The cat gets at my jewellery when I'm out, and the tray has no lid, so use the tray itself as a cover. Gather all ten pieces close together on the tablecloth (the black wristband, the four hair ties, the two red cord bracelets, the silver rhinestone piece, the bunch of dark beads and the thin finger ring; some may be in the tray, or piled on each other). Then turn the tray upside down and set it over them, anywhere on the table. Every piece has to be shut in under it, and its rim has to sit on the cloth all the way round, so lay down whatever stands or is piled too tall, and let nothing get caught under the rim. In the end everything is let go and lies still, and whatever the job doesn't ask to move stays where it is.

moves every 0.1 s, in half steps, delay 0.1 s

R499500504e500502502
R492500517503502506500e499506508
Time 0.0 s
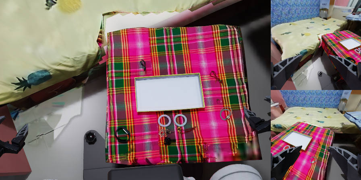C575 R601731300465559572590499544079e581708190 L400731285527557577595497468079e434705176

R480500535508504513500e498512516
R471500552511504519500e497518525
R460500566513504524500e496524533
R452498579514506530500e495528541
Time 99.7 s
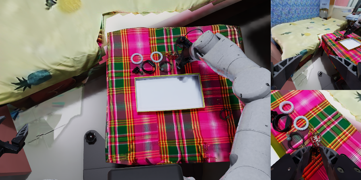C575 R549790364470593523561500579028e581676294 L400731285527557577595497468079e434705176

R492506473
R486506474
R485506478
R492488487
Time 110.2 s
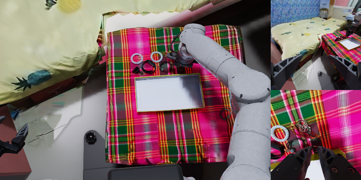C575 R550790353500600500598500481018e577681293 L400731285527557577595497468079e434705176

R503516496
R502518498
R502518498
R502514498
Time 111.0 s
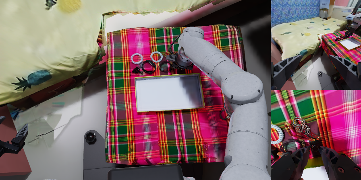C575 R550794353500600500598500481029e573684293 L400731285527557577595497468079e434705176

hold
hold
R502476498
R500450500
R503454504504492501540
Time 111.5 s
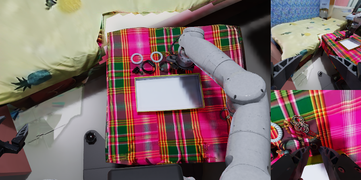C575 R551790351501600499598499482030e577682293 L400731285527557577595497468079e434705176

R504472499506482503540
R509484491506478501532
R511484490506478501514e530470498
R503490496502488502505e516478500
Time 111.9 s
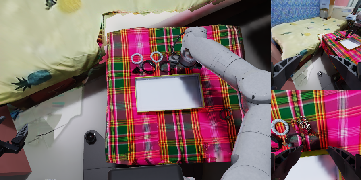C575 R552787350499600503600501494074e583678292 L400731285527557577595497468079e434705176

R506494501
R501498504
R501498504
R500498502
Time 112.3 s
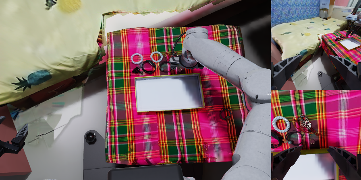C575 R552786350499600503600501497077e584676292 L400731285527557577595497468079e434705176

R498498502
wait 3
R508498503502498500500e506496499
R531496508507496495500e518490496
R566494507511492489500e531482490
R594492506512488486500e544474484
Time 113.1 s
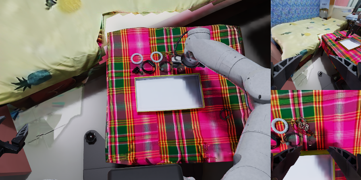C575 R557785352501600507600499500077e587674291 L400731285527557577595497468079e434705176

R615490501514484484500e553468477
R628490489514480484500e562462468
R628490473512478486500e567460459
R623492453508476487500e568460451
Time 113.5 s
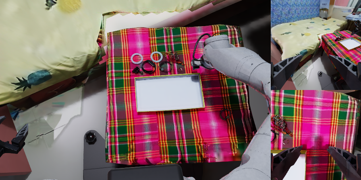C575 R580783352510598519598487513077e598668286 L400731285527557577595497468079e434705176

R610496431505474491500e567462443
R589502412500472498500e566464435
R569510394496472503500e561470429
R541514384495472507500e553476426
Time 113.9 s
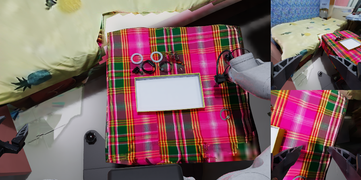C575 R600783338509596525593482534077e611660274 L400731285527557577595497468079e434705176

R516516375491474511500e547482425
R494516378490478515500e537488431
R479514390492480517500e530494438
R472510407494484515500e523498446
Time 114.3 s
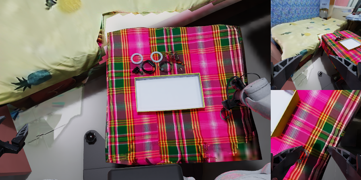C575 R602786314497598521585492552077e620657260 L400731285527557577595497468079e434705176

R472508429494488513500e515500460
R480504458497494508500e507500477
R494502483e503500492
R497500494
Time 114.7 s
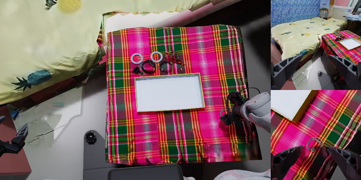C575 R598787302488598517581500558077e623657253 L400731285527557577595497468079e434705176

hold
hold
hold
hold
hold
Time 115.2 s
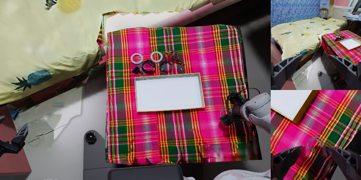C575 R598787301488598517581500558077e623657253 L400731285527557577595497468079e434705176

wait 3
R498512502
R499524504
R500530502
R500526502
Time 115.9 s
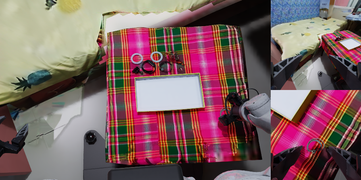C575 R597790302487598518581500558077e622657256 L400731285527557577595497468079e434705176

R500524502
R500518502
R500514502
R500508502500500500460
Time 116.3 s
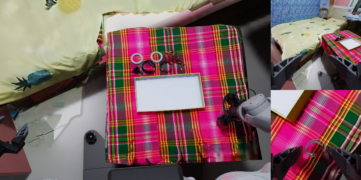C575 R597794302488598517581500558077e620659261 L400731285527557577595497468079e434705176

R500502500500500500460
R500500500500500500460
R500500502500500500460
R500500502500500500460
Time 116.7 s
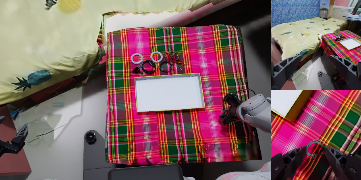C575 R597794302488598517581500559051e619659262 L400731285527557577595497468079e434705176

R500500502500500500460
R500486502
R500470500
R489468510500510500490
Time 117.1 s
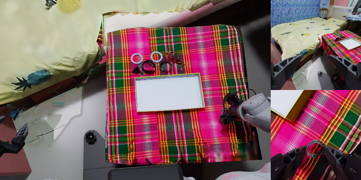C575 R597793302488598517581500559051e620659261 L400731285527557577595497468079e434705176

R478472519500520500490
R473472526500522502490
R473472524502522502490
R484484516502512502490
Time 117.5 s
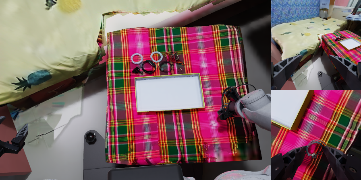C575 R594787305491598518588500547051e621657258 L400731285527557577595497468079e434705176

R491494505
hold
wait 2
R504498512500500498490e497500508
R515498540503502492490e489500526
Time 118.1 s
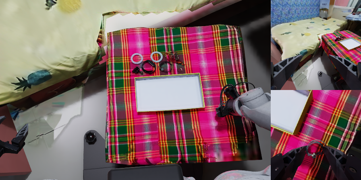C575 R593786307491598518590500544051e621657259 L400731285527557577595497468079e434705176

R527498581506504483490e477504552
R525496614507506479490e461508572
R505490643512508480490e445514586
R473488661514508482490e428524594
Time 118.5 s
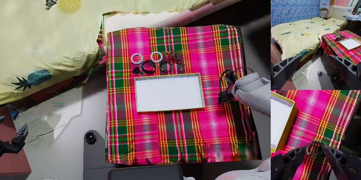C575 R597785326503597523591487539051e615658269 L400731285527557577595497468079e434705176

R433488666512510486490e412536596
R387492654512514496490e395546591
R350500631509516505490e385552578
R325508596503516510490e377558563
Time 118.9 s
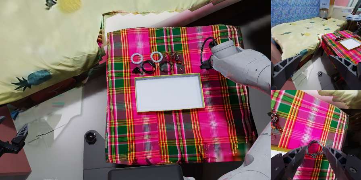C575 R582782358513594530594478528051e596665287 L400731285527557577595497468079e434705176

R308516562498518516490e377560545
R308522527495518521490e383558528
R324524499491518521490e393550514
R350524481486514518490e410542504
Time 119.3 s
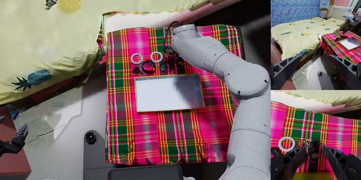C575 R544784370505596527598490515051e573676296 L400731285527557577595497468079e434705176

R386518479488510514490e429532499
R431514481493506509490e461520497
R477508491e488508498
R497504496
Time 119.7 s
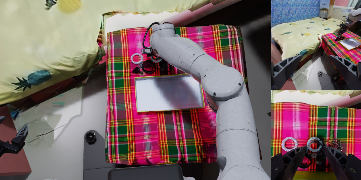C575 R524787367499598521600499509051e560682297 L400731285527557577595497468079e434705176

hold
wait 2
R498508498500512500490
R494514497500524500490
R491520495498514502490
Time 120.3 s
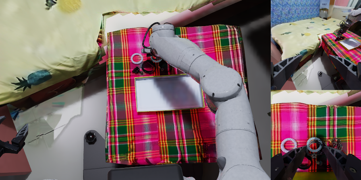C575 R524787367500598521600499502051e559683296 L400731285527557577595497468079e434705176

R496522497
R504518497
R502514498
R500508498500500498514
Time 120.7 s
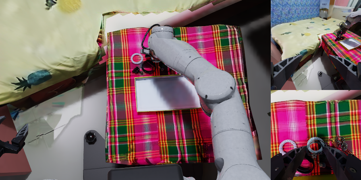C575 R523791366500598521600501498051e556685295 L400731285527557577595497468079e434705176

R502504498500500498513
R500502498500500500510
hold
hold
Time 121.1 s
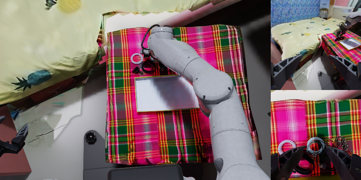C575 R523791366500598521600500498062e555685295 L400731285527557577595497468079e434705176

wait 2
R500486498
R500472500
R522448487494496501470
R546436466486492500470
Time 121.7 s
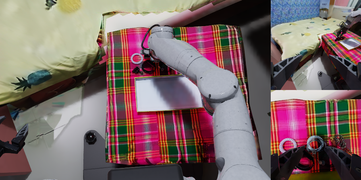C575 R525787363500598518600500500050e562682296 L400731285527557577595497468079e434705176

R561432462484492500483
R556432462484492500500
R557432460484494500500
R555432460484494500500
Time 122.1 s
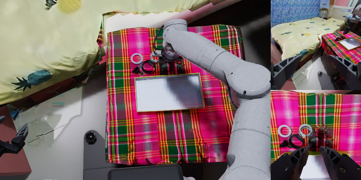C575 R536776354500600505600499505033e576674296 L400731285527557577595497468079e434705176

R534458481492496501500
R508484503
R498496502
hold
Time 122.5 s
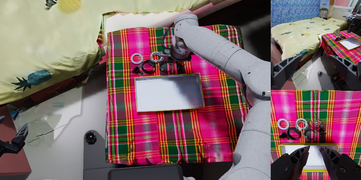C575 R542770351500600500600500506033e584670294 L400731285527557577595497468079e434705176

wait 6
R521510491e513500494
R570534466501500496500e549496477
R628560429501502494500e586494452
R643570392e602492434
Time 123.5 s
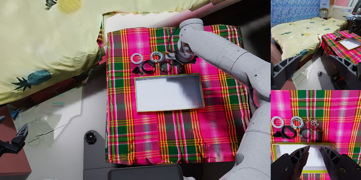C575 R550773347501600502600499507033e589669291 L400731285527557577595497468079e434705176

R621564377494502501500e592490431
R574544401494500503500e560494450
R532518453e525498476
R506506487
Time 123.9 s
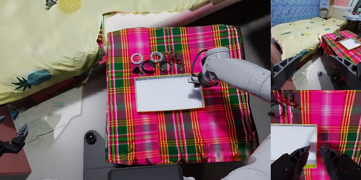C575 R570783328500600501600500507033e605667281 L400731285527557577595497468079e434705176

R499502496
R502502498
hold
R502502498
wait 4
R502514500
R504524501
R504526499
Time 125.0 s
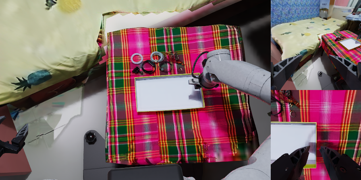C575 R571785328500600501600500507033e605668280 L400731285527557577595497468079e434705176

R502526500
R500528500
R500518500
R500516498
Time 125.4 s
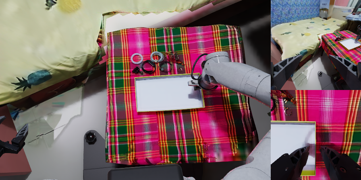C575 R571790328500600500600500507033e603671281 L400731285527557577595497468079e434705176

R498520500
R498516498498498500467
R500506500498498500467
R500500502500498500483
